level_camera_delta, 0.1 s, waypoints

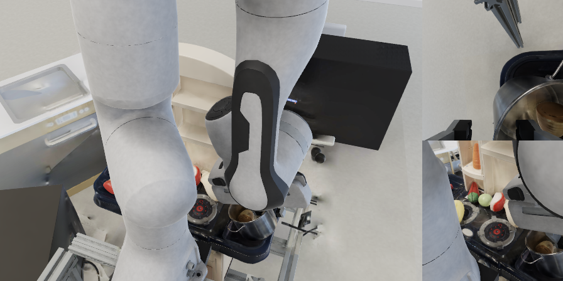R 124 667 470, 37 92 -11, -85 39 35, 39. Camera 732, 0 70 72, 100 0 0

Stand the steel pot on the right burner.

R501501503502500499502
